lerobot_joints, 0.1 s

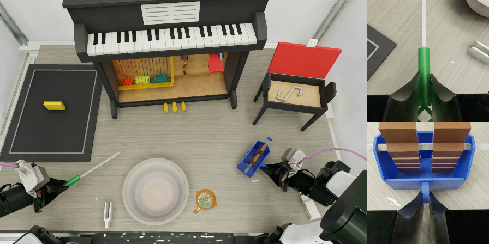R joints -43 93 30 -34 -70 -99, 233 -319 26, 60 72 -34, 77 -64 0, 10. L joints 45 66 30 -71 62 110, 168 282 89, 52 -72 -45, -81 -58 1, 16. Camera 12 -44 826, 43 -2 -90, 0 -100 2
{"right_j1.pos": -42.7, "right_j2.pos": 93.2, "right_j3.pos": 29.7, "right_j4.pos": -33.9, "right_j5.pos": -70.0, "right_j6.pos": -98.6, "right_grip.pos": 11, "left_j1.pos": 44.7, "left_j2.pos": 66.5, "left_j3.pos": 30.1, "left_j4.pos": -71.4, "left_j5.pos": 62.0, "left_j6.pos": 109.7, "left_grip.pos": 18}

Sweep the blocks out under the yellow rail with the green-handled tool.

{"right_j1.pos": -42.8, "right_j2.pos": 93.2, "right_j3.pos": 29.7, "right_j4.pos": -33.9, "right_j5.pos": -70.0, "right_j6.pos": -98.6, "right_grip.pos": 0, "left_j1.pos": 44.8, "left_j2.pos": 66.7, "left_j3.pos": 30.1, "left_j4.pos": -71.4, "left_j5.pos": 62.0, "left_j6.pos": 109.7, "left_grip.pos": 0}
